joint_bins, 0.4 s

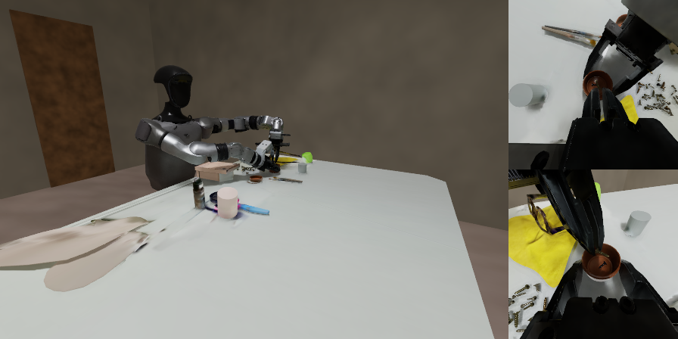R joints -81 12 49 48 44 30 14, 303 241 17, 23 85 -47, 97 -26 -1, 49. L joints -64 86 -50 23 -38 20 -80, 297 255 46, 21 -51 -84, -91 -42 3, 5. Camera 817 -668 317, -54 80 -28, 83 56 0

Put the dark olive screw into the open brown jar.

128 128 128 128 128 128 128 130 135 128 127 127 126 123 134 0
